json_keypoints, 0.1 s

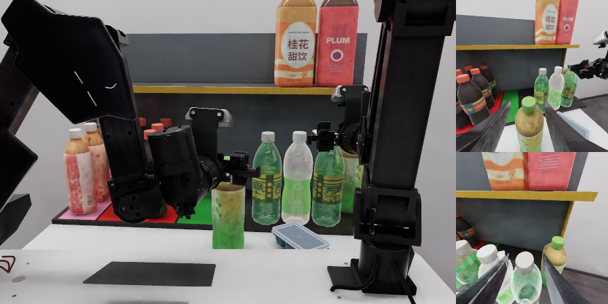R 346 -305 224, 97 20 -11, 20 -98 0, 54. L 205 -75 213, 96 -26 3, -26 -97 -3, 54. Camera -465 -119 404, 96 5 -27, 5 -100 0
{"right": {"points": [228.8, -329.0, 237.8, 338.3, -269.2, 224.3, 352.9, -341.4, 224.2]}, "left": {"points": [89.6, -43.3, 209.0, 195.8, -110.2, 211.7, 215.0, -38.9, 213.7]}}

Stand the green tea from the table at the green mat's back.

{"right": {"points": [230.7, -341.7, 261.3, 335.1, -275.2, 239.4, 354.4, -347.6, 239.3]}, "left": {"points": [105.6, -47.9, 191.6, 211.9, -114.6, 195.0, 231.0, -43.5, 195.8]}}
